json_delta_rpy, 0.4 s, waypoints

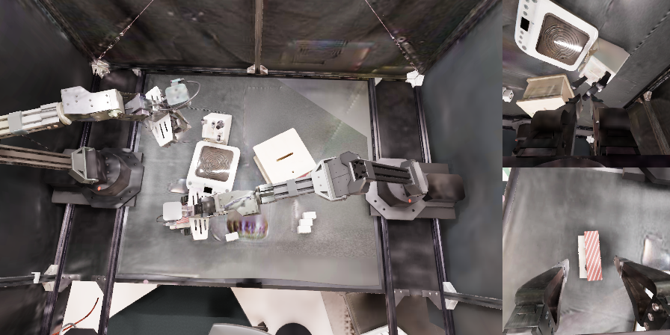R -132 213 52, -12 63 -76, 98 19 0, 61. L 104 189 238, 18 -47 -86, 94 34 1, 8. Camera -236 -2 996, 28 1 -96, 4 -100 0

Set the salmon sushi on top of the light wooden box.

{"right": {"position": {"x": -5.6, "y": 8.6, "z": -24.7}, "rotation": {"roll": -1.0, "pitch": -0.3, "yaw": 0.5}}, "left": {"grip": 0.11}}
